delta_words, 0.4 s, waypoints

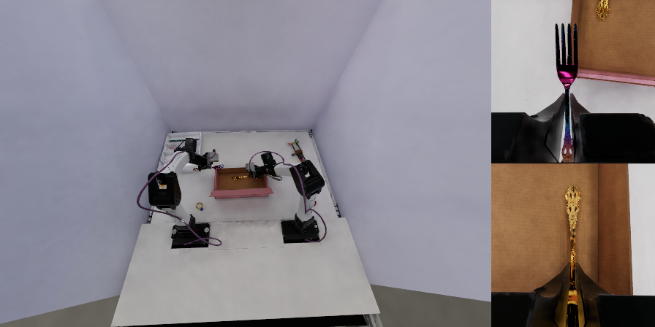R 33 923 495, -84 55 4, -8 -20 98, 6. L -211 841 516, 63 75 21, 15 15 -98, 5. Camera 957, 1 84 54, 100 -1 0

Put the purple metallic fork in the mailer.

R left 5 down 6 near 12 tipnear 2 ccw 4 tipleft 4 close 6 L right 10 up 18 away 4 tipaway 2 cw 1 tipright 3 close 5
